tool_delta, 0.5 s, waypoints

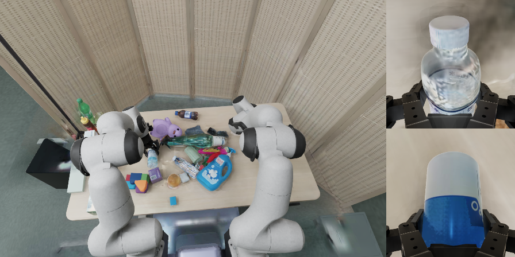R 401 1118 691, 51 84 -19, -35 0 -94, 62. L -267 1118 558, 27 88 -38, 96 -26 9, 55. Camera 1151, -1 83 55, 100 2 0

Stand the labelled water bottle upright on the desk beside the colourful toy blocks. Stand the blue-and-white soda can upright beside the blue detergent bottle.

R551499426499500500460 L465522424500500500461
